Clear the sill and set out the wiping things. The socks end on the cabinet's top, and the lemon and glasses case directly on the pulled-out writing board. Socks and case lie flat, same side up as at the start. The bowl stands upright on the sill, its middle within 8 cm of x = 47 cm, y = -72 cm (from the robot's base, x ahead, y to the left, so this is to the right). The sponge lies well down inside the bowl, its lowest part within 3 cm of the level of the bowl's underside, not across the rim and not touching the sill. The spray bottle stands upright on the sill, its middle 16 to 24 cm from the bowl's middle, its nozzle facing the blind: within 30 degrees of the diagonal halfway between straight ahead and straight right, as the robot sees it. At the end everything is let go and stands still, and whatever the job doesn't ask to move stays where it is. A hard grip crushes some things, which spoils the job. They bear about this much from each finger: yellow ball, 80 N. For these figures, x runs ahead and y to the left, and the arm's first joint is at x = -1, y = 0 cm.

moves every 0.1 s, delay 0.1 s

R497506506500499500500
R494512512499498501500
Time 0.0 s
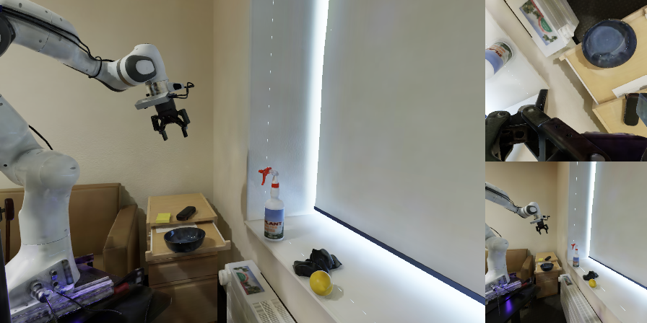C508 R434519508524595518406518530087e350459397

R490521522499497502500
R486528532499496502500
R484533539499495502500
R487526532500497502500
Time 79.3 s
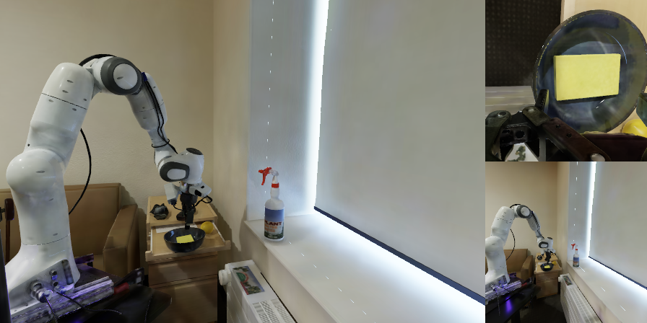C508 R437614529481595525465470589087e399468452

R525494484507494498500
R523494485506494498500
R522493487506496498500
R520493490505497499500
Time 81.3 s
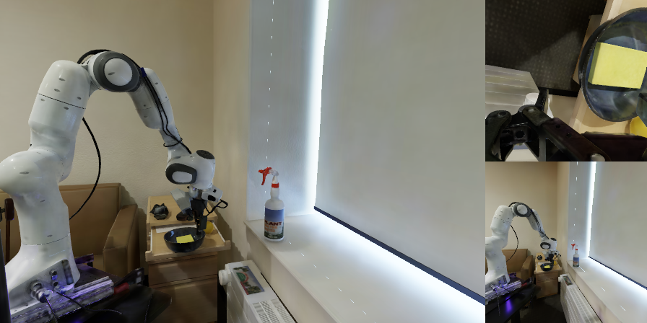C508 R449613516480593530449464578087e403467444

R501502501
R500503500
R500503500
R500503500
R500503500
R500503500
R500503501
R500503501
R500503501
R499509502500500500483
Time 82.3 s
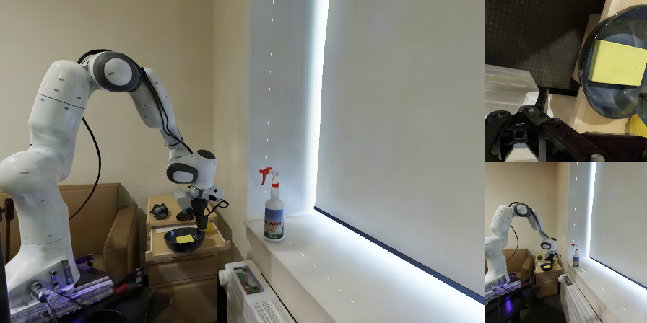C508 R450613516480593531450463578087e403467444

R498515502500500500483
R496528505500500500464
R495540509501500499479
R496537510501500498481
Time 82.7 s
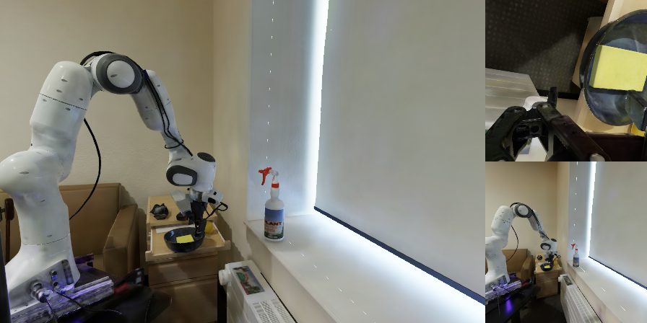C508 R448617515478593530450463578062e406469445

R496538513
R497536516
R499530516
R500526515
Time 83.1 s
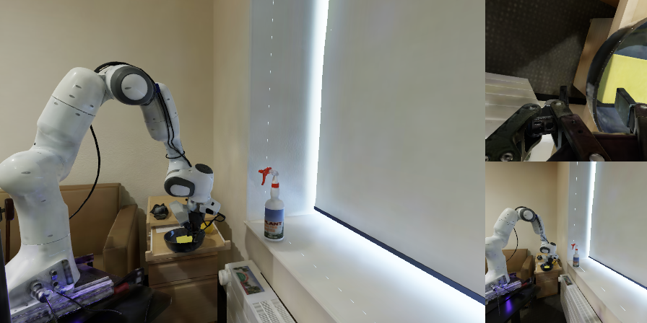C508 R446628517478593530449463578051e412475448

R501520513
R502515511
R503509508
R503504506
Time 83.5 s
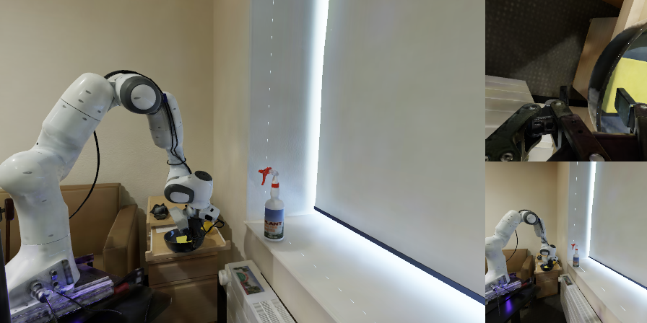C508 R445634520478593530449462578051e417480450

R503501505500501498460
R503500504500501498460
R503500504500501498460
R503500503500501498466
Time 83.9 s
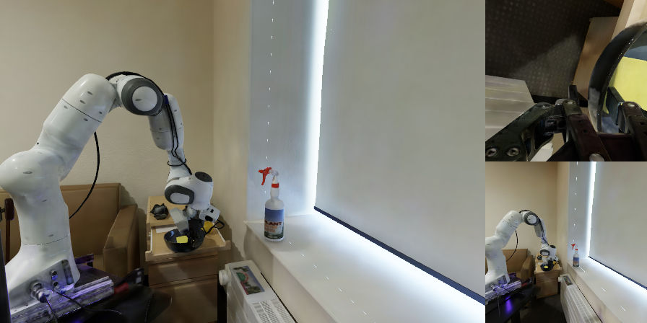C508 R445634521478593531449462578026e417481451

R503500502500501498482
R502501500500501499490
R500501500500501500490
R499500500500501500490
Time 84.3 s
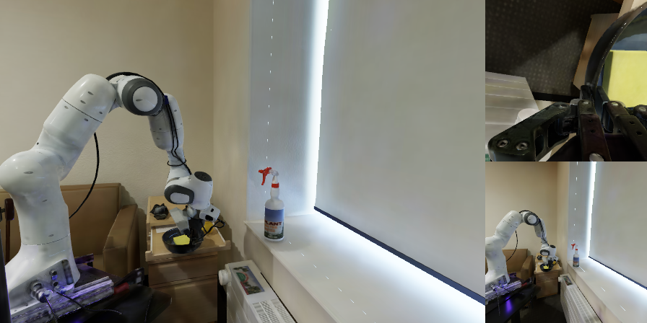C508 R446634521480593531449463578009e417481451

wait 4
R499494500
R499487500
R499471500
R499456500
R498448500
R496443499
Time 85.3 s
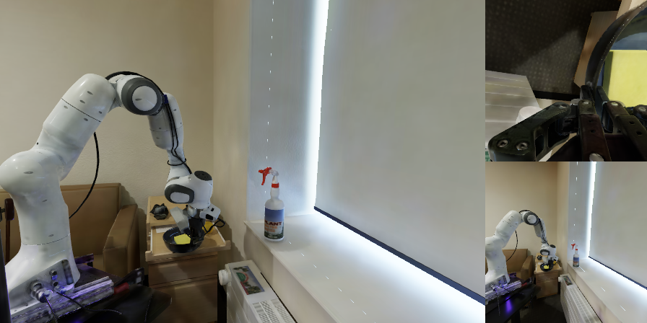C508 R447633522481593531450463578009e416479451

R494452497
R492463495
R492474495
R492481496
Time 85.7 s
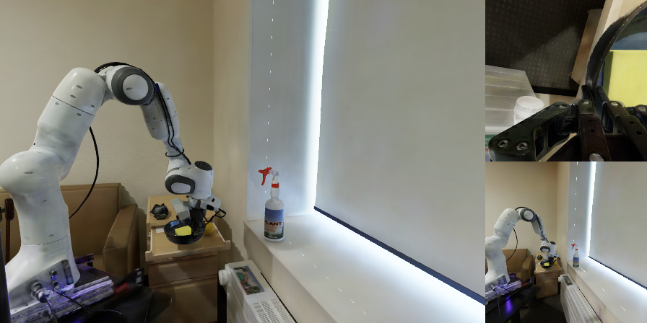C508 R447624522481593532450463578009e411474449

R493483497
R494483498
R496483499
R498484499
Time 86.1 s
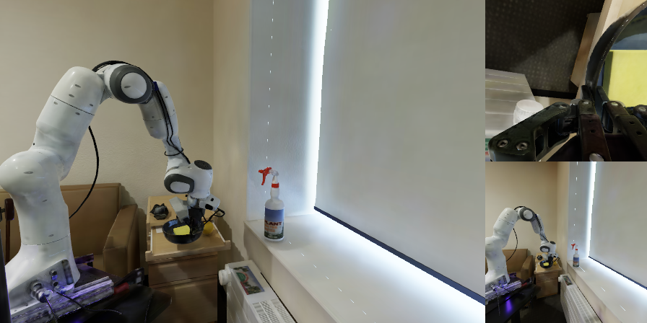C508 R446623521480593531450463578009e409473449

R500489499
R500494498
hold
R501504500
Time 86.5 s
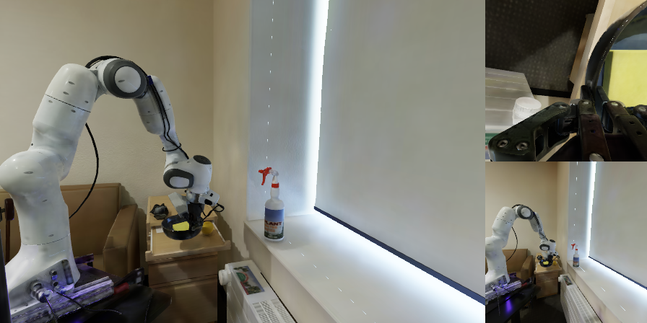C508 R445618521480593531449463578009e406470448

R502505501
R503504502
R503504502
R503504502
R503504502
R502504503
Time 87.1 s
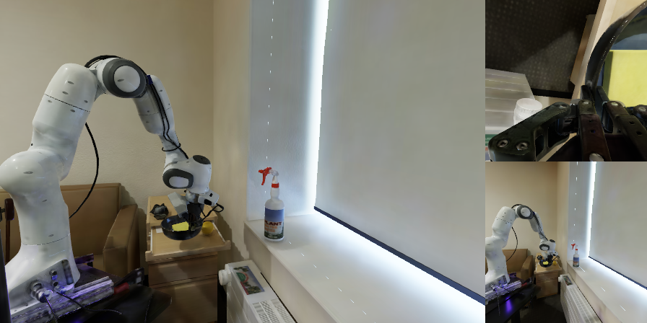C508 R445619520480593531450464578009e406470447

R502504503
R502503504
R502502504
R503501503
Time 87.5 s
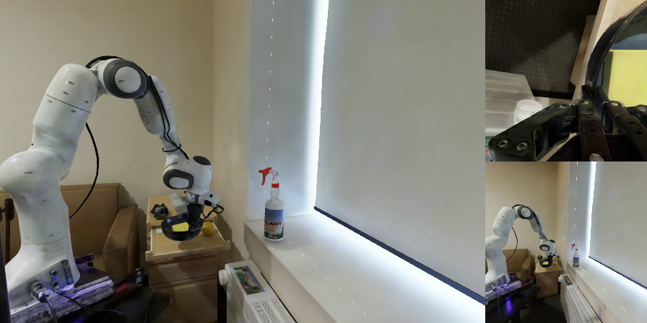C508 R445619521480593531450463578009e406470448

R502500502
hold
hold
hold
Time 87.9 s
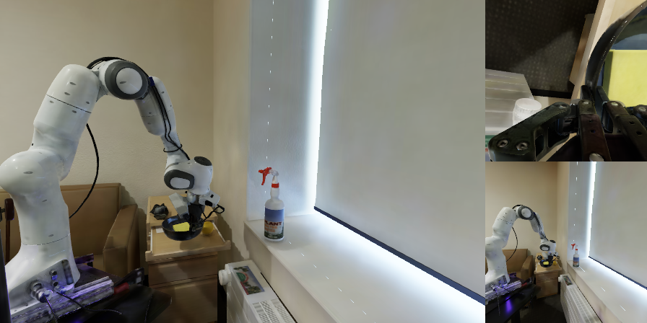C508 R446620521480593531450463578009e407471448

hold
R505499493500502499491
R510497487500505499491
R518495476500509500491
R524492466499513500491
R526490461499515500491
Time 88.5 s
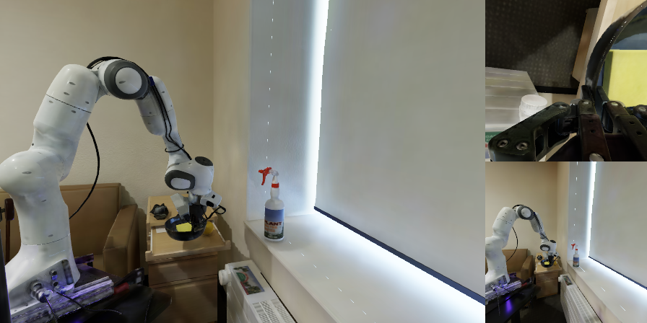C508 R449619519482593533455462581009e408471446

R527488457499516499491
R526485456499516499491
R525482455498516499491
R516483465498512499491
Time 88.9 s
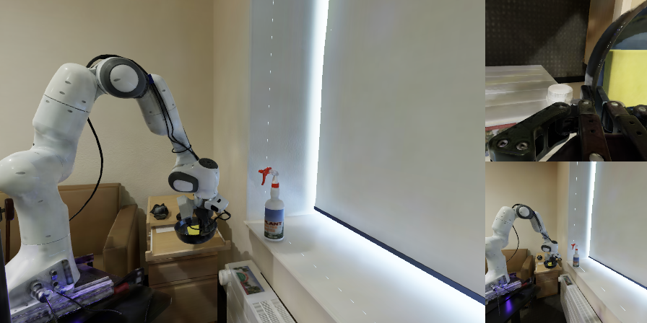C508 R460619509487592536469462587009e409470442

R516482465498512499491
R516481465498514500491
R520481461498516500491
R514482468498514501491
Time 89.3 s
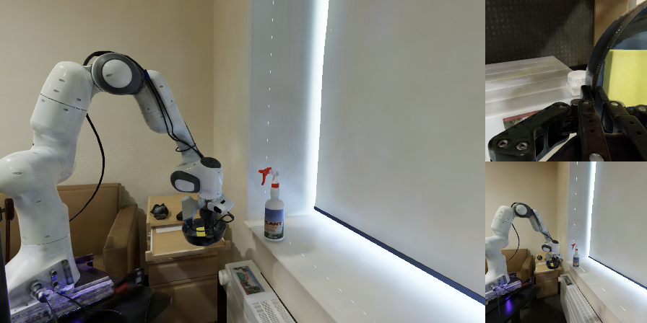C508 R467617500492593537479462590009e408469439

R516482467499514501491
R518482467499516501491
R522481464499518501491
R516482472499514501491
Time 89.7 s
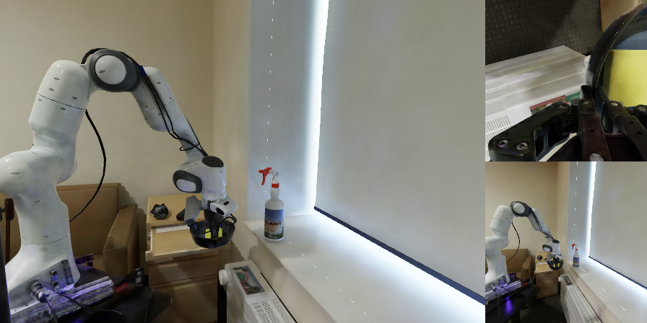C508 R475615491497593537491463592009e408468436

R520481472500514501491
R523480473500516501491
R528479469500518501491
R522481476500514501491
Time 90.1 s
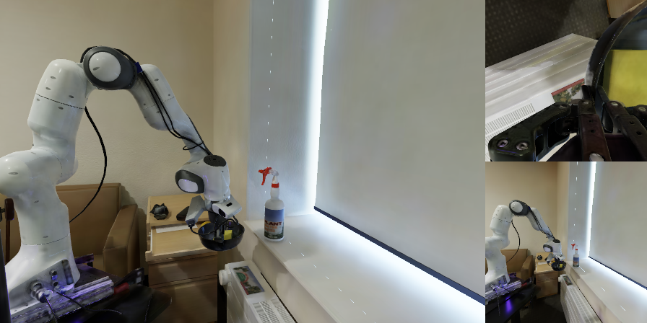C508 R482614482502593536504464593009e408468434

R524481475501514501491
R525481474501515501491
R529481471501518502491
R522483478501514502491
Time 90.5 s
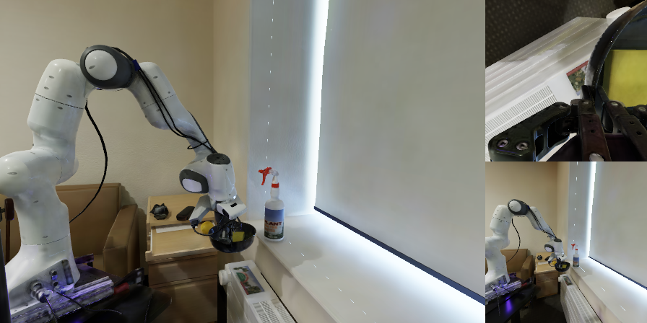C508 R490611474508593535517464592009e408468433

R525483477501514502491
R528484477501515502491
R533485474501517502491
R527488479500513502491
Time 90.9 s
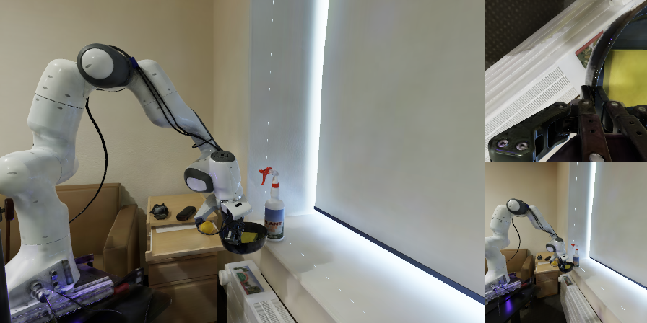C508 R498608467513593535530463588009e408468431

R530490479500513502491
R533492479500514502491
R539493476499516502491
R531495481499512502491
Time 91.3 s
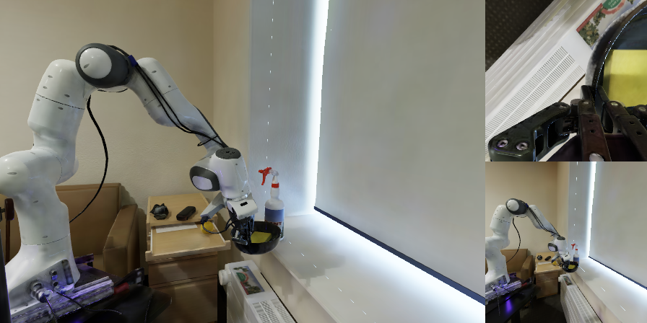C508 R507605460518592534542462582009e410469430

R534495481499513502491
R536494482499514502491
R542493480499516502491
R534493484498512502491
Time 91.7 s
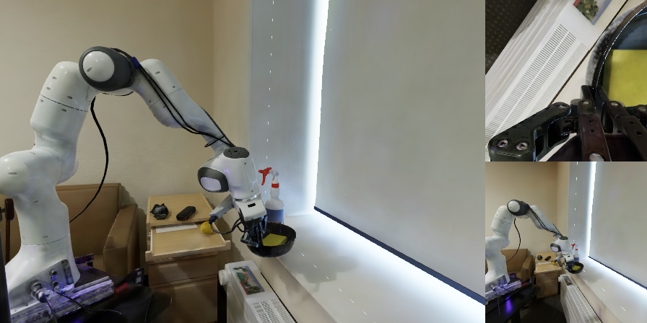C508 R516604454522592532553461575009e413471430

R537494484498512501491
R539494484498513501491
R544493482498515501491
R536494486498512502491
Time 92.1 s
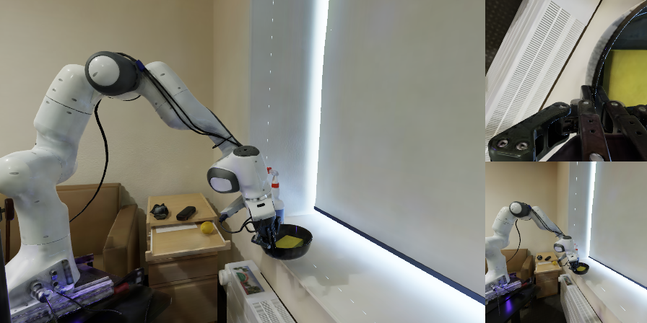C508 R526603449526592529563461567009e417474430

R539495484498513502491
R542496483498514502491
R547496481497516501491
R538497485497512501491
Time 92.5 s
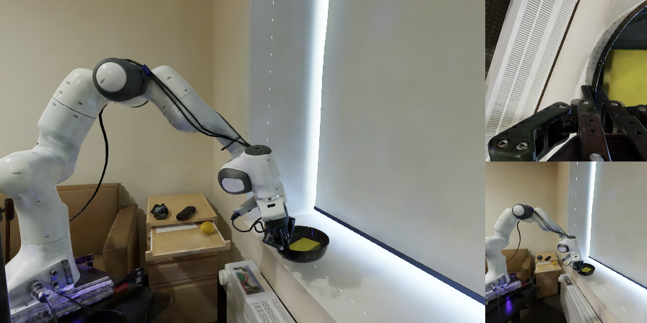C508 R536602444529592526572461558009e421478431

R539502485497512501491
R538507485497512501491
R539508484496512501491
R532506487496509500491
